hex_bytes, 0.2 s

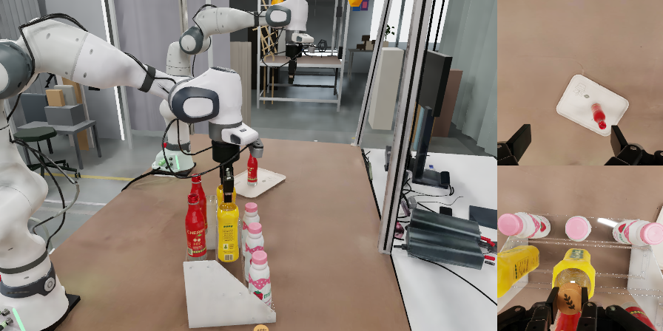R -61 473 888, 0 100 0, 16 0 -99, 29. L 196 285 1647, -5 100 -3, -16 -4 -99, 88. Camera 778, 0 39 92, 100 0 0

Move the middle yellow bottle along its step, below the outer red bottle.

819833725800800800FFD800800800800800800000
